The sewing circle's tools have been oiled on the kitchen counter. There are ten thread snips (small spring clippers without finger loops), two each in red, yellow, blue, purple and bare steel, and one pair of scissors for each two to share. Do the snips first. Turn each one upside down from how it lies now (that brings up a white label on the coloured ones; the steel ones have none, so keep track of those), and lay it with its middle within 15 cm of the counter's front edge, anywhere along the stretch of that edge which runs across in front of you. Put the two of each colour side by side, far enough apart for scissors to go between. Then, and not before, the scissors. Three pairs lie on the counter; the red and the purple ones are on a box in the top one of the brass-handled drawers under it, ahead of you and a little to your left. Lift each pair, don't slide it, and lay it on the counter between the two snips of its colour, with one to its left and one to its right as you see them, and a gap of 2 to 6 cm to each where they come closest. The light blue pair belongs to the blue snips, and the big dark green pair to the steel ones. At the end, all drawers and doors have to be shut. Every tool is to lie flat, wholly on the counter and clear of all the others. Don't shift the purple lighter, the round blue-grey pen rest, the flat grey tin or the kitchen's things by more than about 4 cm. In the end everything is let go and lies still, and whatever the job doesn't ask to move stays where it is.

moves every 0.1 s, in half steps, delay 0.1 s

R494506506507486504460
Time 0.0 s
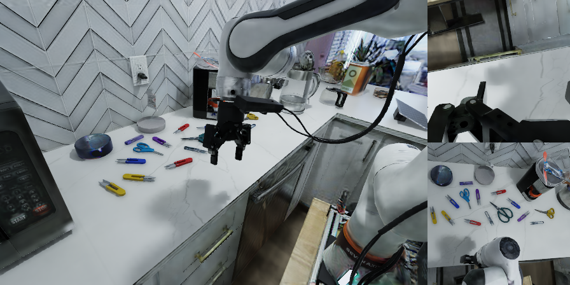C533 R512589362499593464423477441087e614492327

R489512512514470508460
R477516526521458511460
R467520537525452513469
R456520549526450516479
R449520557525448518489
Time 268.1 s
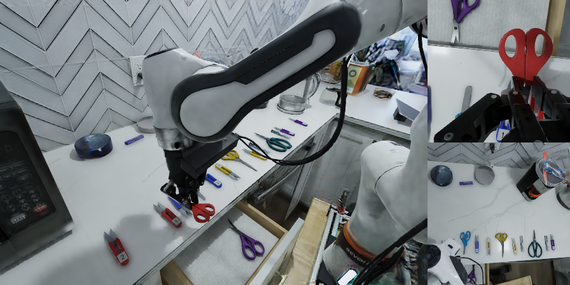C533 R486605342515599492438503421021e588494335

R379502472505510516490
R382508457504510514490
R393510450502510513490
R399508446502510513490
R411504446502510513490
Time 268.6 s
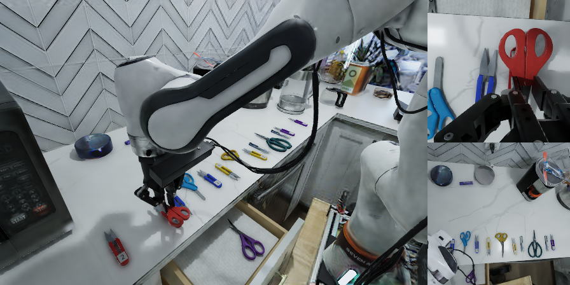C533 R472611340513599494435503424021e576497337

R419498448502510513490
R434488453501508512490
R441488457501506512490
R447488460501506512490
R451490460501506512490
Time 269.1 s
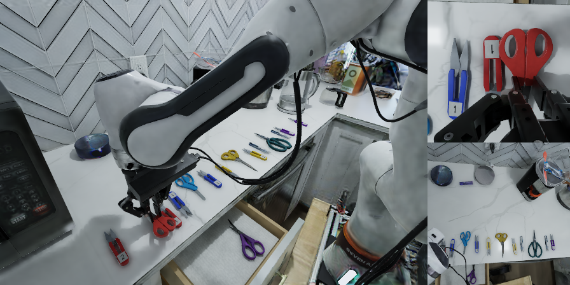C533 R466615337512599494434504425021e570500337

R455486460501506512490
R461486463501504512490
R463486467501504512490
R465488468501504512490
R466490466501504512490
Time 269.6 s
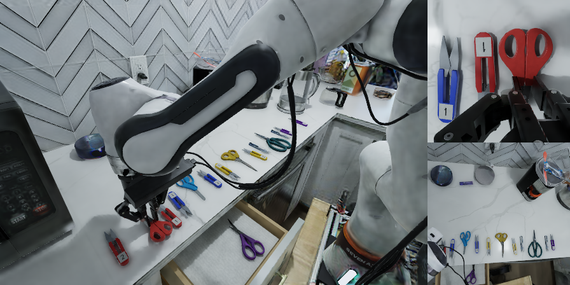C533 R465618337513599494433504426021e567501337

R468488467501504512490
R468484467501504512490
R468482467500504513490
R468482467500504513490
R468482467501504512490
R471482466501504512490
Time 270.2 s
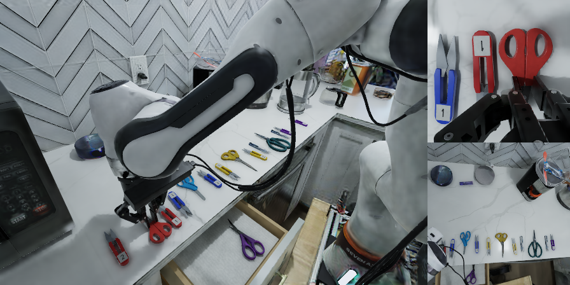C533 R465619337512599495433504426021e567502337

R471482466501504512490
R477482472500504509490
R485484481499502506490
R492486494
R499490502
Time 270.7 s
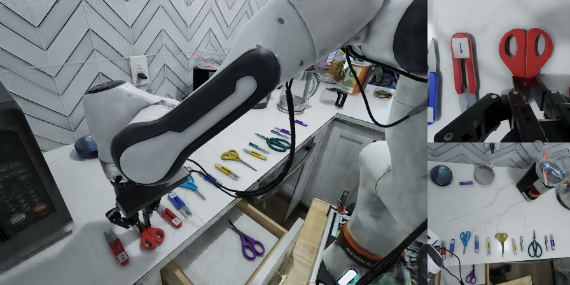C533 R461618332508600494432501427021e567502336

R503492504
R505494503
R505496503
R505496503
R505498503
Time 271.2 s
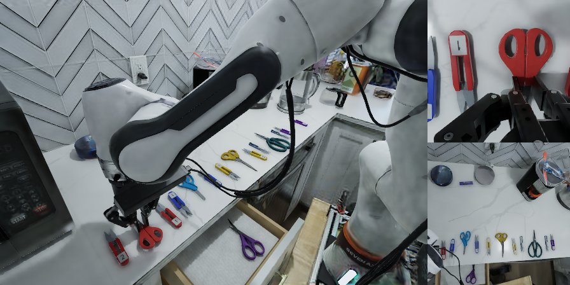C533 R460617333507600494432501427021e567501336

R506500501
R507500499
R507502499
R508502498
R505500498
R505500498
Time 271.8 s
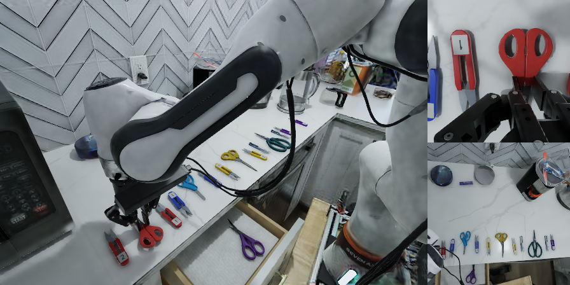C533 R461617333507600494432501427021e567501336

hold
hold
hold
hold
hold
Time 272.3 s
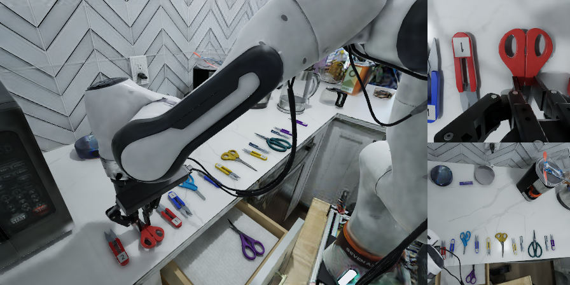C533 R461617333507600494431501427021e567501336

hold
R500506500
R500512500
R498516499
R496516500
R493514501500500500518
R491512500501500503518
R490510502501500503518
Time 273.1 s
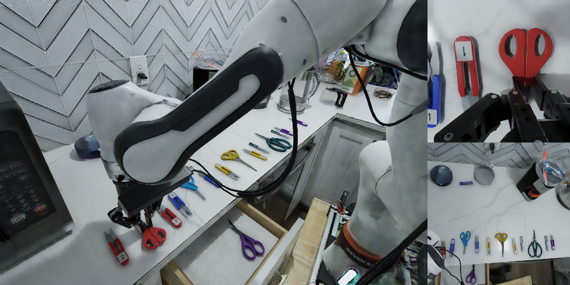C533 R462618333508599494431501427033e567501336

R488510501501500503510
R488510501
R488508501
R490508502
R493508501
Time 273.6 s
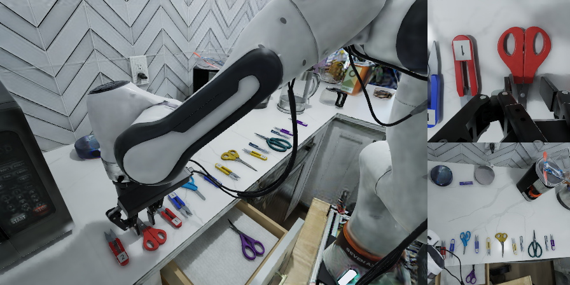C533 R461619333507600494431501427039e567501336

R496504500
hold
hold
R497480501
R497462501
R523452499513502505500
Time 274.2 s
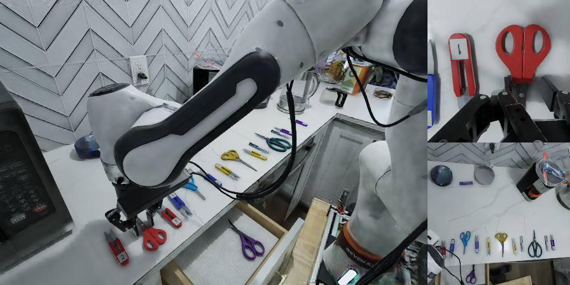C533 R460619333506600494431500427039e568501336

R553446499524504510500
R586452496535508514514
R608460492541512517514
R621468494540514519511
R626474497539514521500
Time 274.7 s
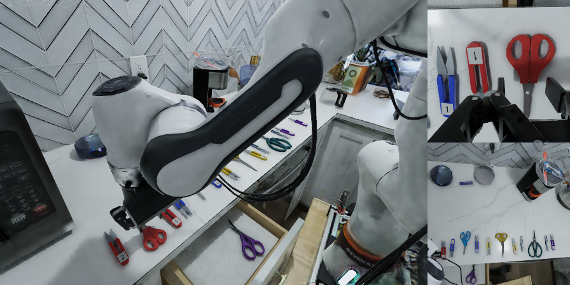C533 R469612332499599512429508430052e579497333

R625480503534514518500
R622484509527514517500
R620488514513512509500
R618490518501508503500
R613492522486506492500
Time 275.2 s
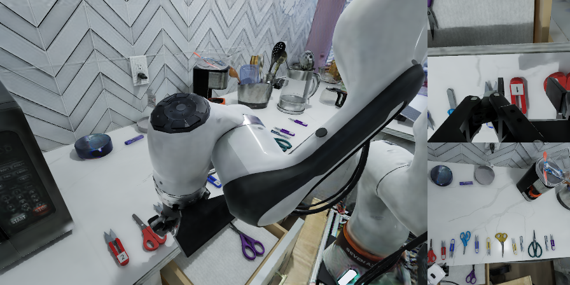C533 R491611332495597526424513436052e599492331

R612494519470506484500
R611498521460504477500
R610500523456502472500
R609504524460500477500
R608508524465500481500
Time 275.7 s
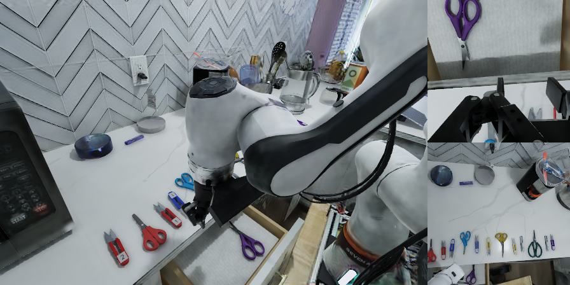C533 R506612338507600505423509437052e610492333

R602518525475502491500
R600526526483504498500
R589534525489506503500
R572536523494506508500
R557536521495506509500
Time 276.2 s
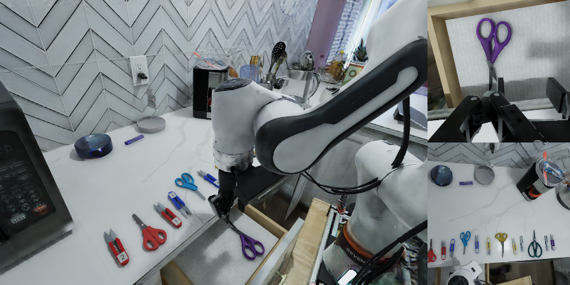C533 R522619344510599495421505439052e619493335

R540524515498504508500
R531520514501502507500
R525518513501502507500
R523518517502502505500
R522516518502502505500
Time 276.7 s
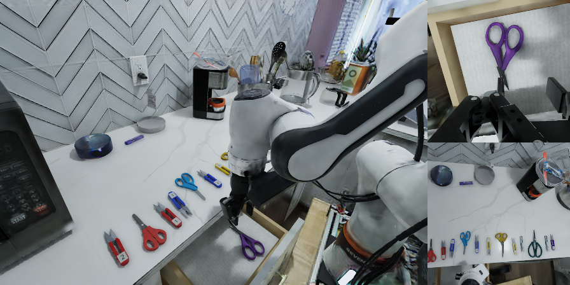C533 R526623346507600494419502441052e623494335

R522516518503502506500
R519514519504500505500
R520514518504500505500
R520512518504500505500
R517508516
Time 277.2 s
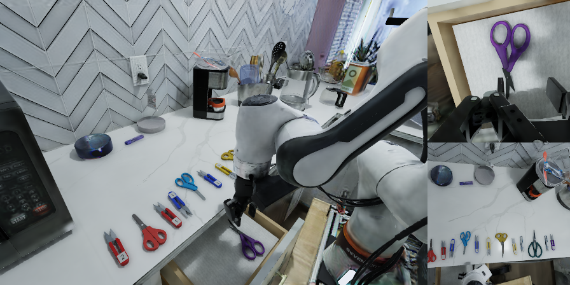C533 R528626347505600495419501442052e624494334

R513504514
R511500513
R510498512
R510498512
R510498510
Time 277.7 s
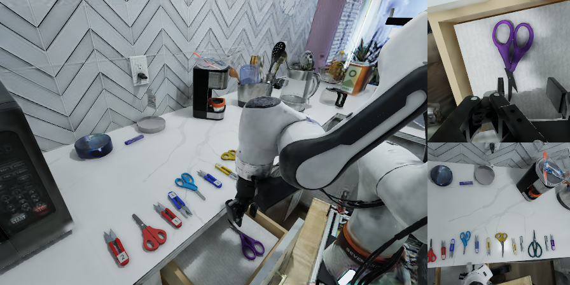C533 R528626348504600496418501442052e625494334

R509498509
R506500506
R504500502
hold
hold
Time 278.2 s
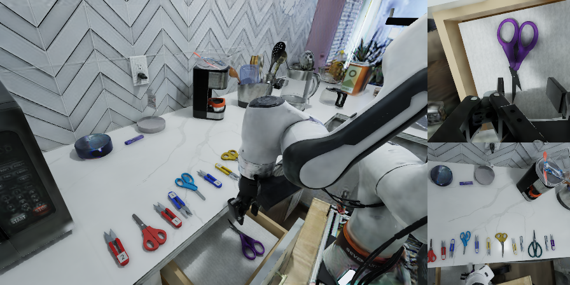C533 R530626349503600496418501442052e626494334

hold
hold
R497526501
R497552501498500499500
R499574502497502496500
R502584501497502494500
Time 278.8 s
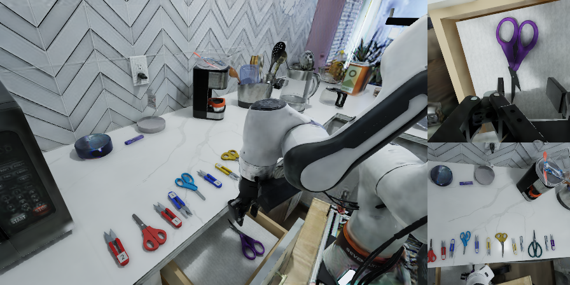C533 R529630349501600496419499442052e623494334

R498572499497502494500
R496564498495500493500
R493554496495500493500
R492546494496502495500
R489540492496502495500
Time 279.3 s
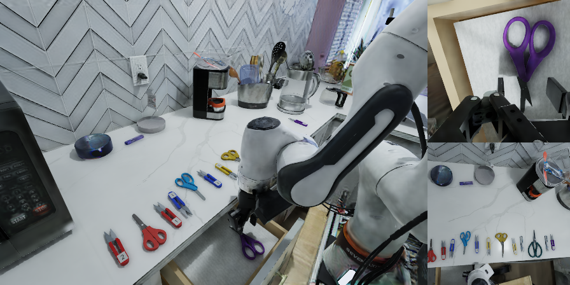C533 R531641350504600496419500442052e611492337

R487534491496502495500
R487530491496502495500
R486528492495502497500
R488524493495502497500
R488520493
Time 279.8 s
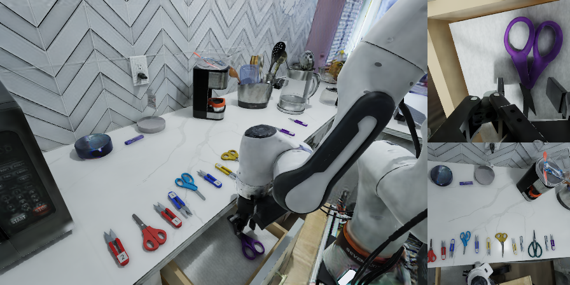C533 R531646350504600494419500442052e604492338

R488516493
R488512493
R489510492
R489510492
R489510492
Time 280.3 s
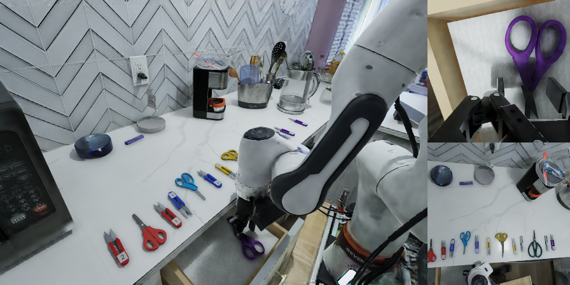C533 R531647350505600494419500442052e601492338

R489510492
R489510494
R491508495499502497460
R491506495499502497460
R493504496499502497460
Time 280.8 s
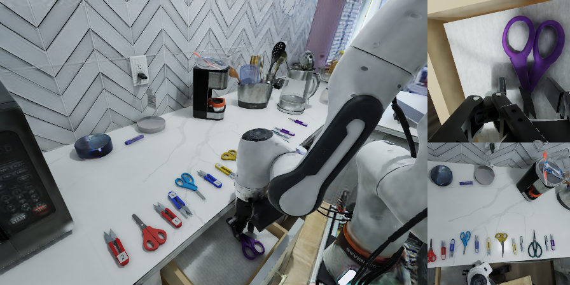C533 R530648350505600494418500442039e600492338

R494504494498502499461
R499504497499502497471
R504506497499500497475
R506506497499500497475
R506506497499500497476
